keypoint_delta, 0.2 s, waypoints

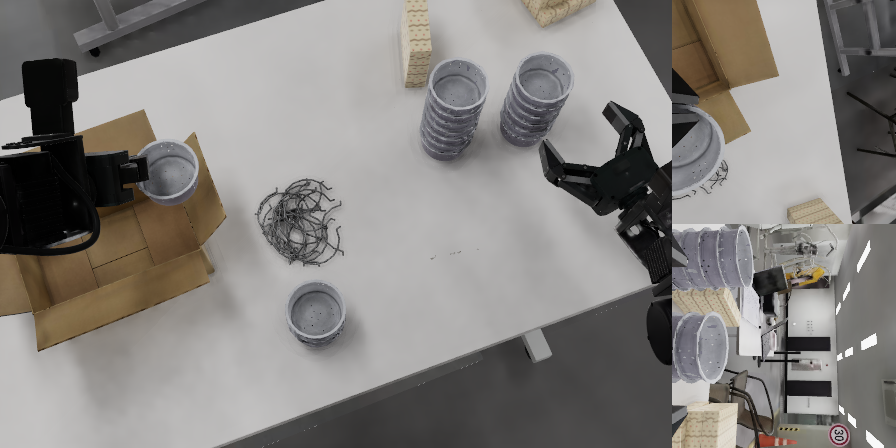R 303 958 501, -52 0 85, 85 0 52, 95. L -233 887 405, 26 82 51, 96 -27 -6, 7. Camera 1105, 0 94 35, 100 0 0

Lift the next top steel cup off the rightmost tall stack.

R504502503499500503509500504 L497500499492502499506498498
